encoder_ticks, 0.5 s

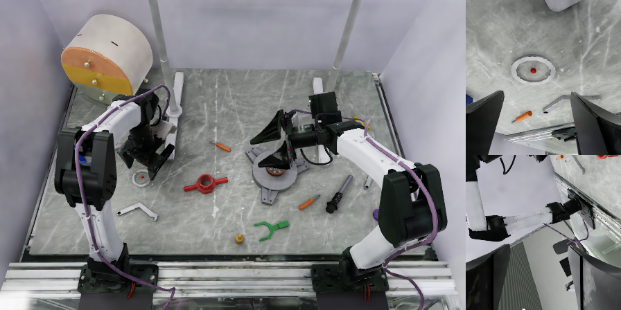R joints 15 92 61 -21 -63 63, 276 -57 210, 3 94 -35, -39 -31 -87, 69. L joints -8 109 78 -61 -1 24, 306 276 51, -5 0 -100, -53 -85 2, 81. Camera -175 42 954, 51 -4 -86, -1 -100 4
2220,3092,2746,1804,1326,2769,69,1956,3293,2941,1350,2041,2317,81

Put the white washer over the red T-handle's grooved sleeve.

2220,3092,2746,1804,1326,2769,70,1964,3280,2937,1359,2044,2326,82
